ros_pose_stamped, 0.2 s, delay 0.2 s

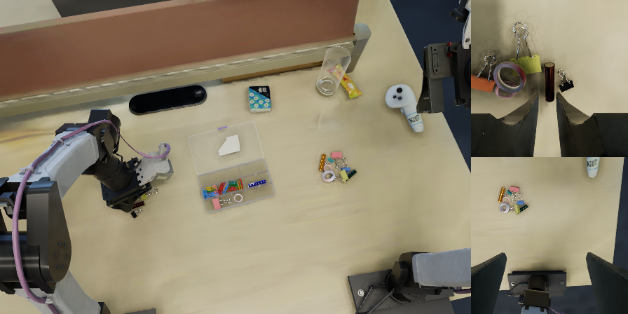R 272 -359 317, 44 -1 -90, -3 -100 0, 87. L 272 252 18, -20 -28 -94, -95 -18 26, 19. Camera 3 43 868, 38 -6 -92, -16 -99 0
right_pose: {position: {x: 0.2716, y: -0.3592, z: 0.3166}, orientation: {x: 0.974, y: -0.015, z: 0.228, w: 0.001}}
right_gripper: {position: 0.0870}
left_pose: {position: {x: 0.2722, y: 0.2517, z: 0.0179}, orientation: {x: 0.769, y: -0.615, z: 0.007, w: 0.173}}
left_gripper: {position: 0.0188}

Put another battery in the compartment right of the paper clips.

right_pose: {position: {x: 0.2718, y: -0.3592, z: 0.3167}, orientation: {x: 0.973, y: -0.015, z: 0.228, w: 0.001}}
left_pose: {position: {x: 0.2718, y: 0.2518, z: 0.0168}, orientation: {x: 0.770, y: -0.614, z: 0.005, w: 0.174}}
left_gripper: {position: 0.0015}
